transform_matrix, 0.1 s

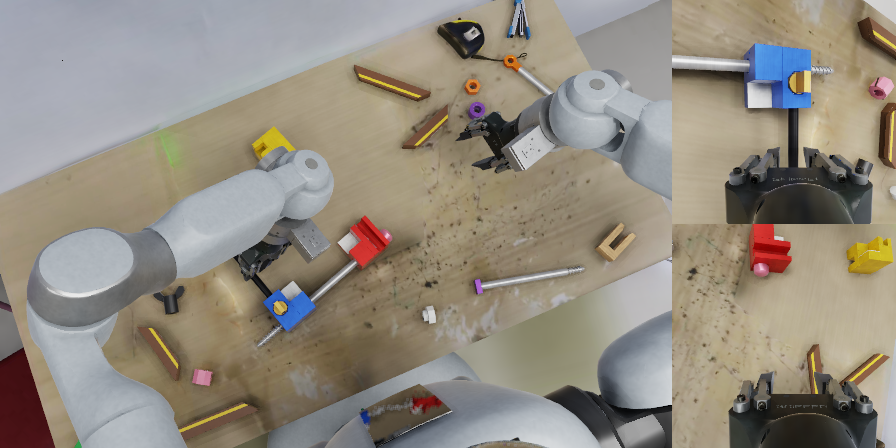R 391 -317 138, 27 28 -92, 92 20 33, 49. L 367 102 42, -14 39 -91, -25 88 41, 29. Camera 145 41 1239, 20 -9 -98, -42 -91 0
right matrix: -0.278 0.921 0.274 0.391 0.940 0.202 0.276 -0.317 0.199 0.334 -0.921 0.138; gripper: 0.049
left matrix: -0.958 -0.248 -0.144 0.367 -0.285 0.876 0.388 0.102 0.030 0.413 -0.910 0.042; gripper: 0.029

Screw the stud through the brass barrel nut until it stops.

right matrix: -0.279 0.921 0.273 0.390 0.939 0.203 0.277 -0.317 0.200 0.333 -0.921 0.138; gripper: 0.050
left matrix: -0.960 -0.239 -0.148 0.368 -0.280 0.867 0.412 0.104 0.030 0.437 -0.899 0.042; gripper: 0.030
